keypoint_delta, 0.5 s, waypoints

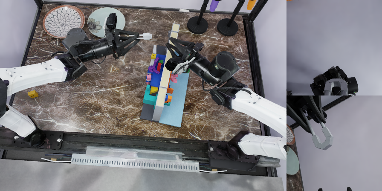R 104 595 438, -76 -9 65, 35 -90 28, 22. L -13 592 456, 95 -13 27, -9 -98 -15, 24. Camera 926, 2 92 39, 100 -2 0

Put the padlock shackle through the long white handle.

R482493452469470441471490458 L440489418497480435506453445
